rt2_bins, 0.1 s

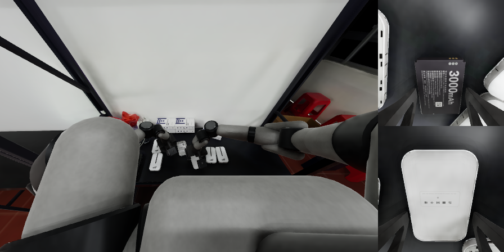R 379 20 12, 1 0 -100, -28 96 0, 71. L 435 193 16, 0 0 -100, -52 85 0, 56. Base. Camera 62 62 608, 70 0 -72, 0 -100 0

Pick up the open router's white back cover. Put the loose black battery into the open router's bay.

0 128 128 128 128 128 128 51 128 128 128 128 128 128 94 128 128 128
